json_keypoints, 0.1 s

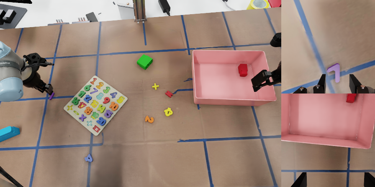R 427 -410 251, 0 0 -100, 0 -100 0, 87. L 564 461 52, 0 0 -100, -34 -94 0, 40. Camera 186 -21 808, 41 4 -91, -4 -100 -6
{"right": {"points": [427.0, -410.1, 371.3, 426.5, -356.6, 251.2, 426.6, -464.0, 251.4]}, "left": {"points": [563.9, 460.6, 171.9, 554.0, 432.2, 51.9, 574.2, 489.1, 52.0]}}

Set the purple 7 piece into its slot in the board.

{"right": {"points": [426.9, -410.2, 371.4, 426.4, -356.6, 251.3, 426.4, -464.1, 251.5]}, "left": {"points": [569.0, 466.7, 167.7, 559.6, 438.0, 47.6, 579.2, 495.6, 47.8]}}
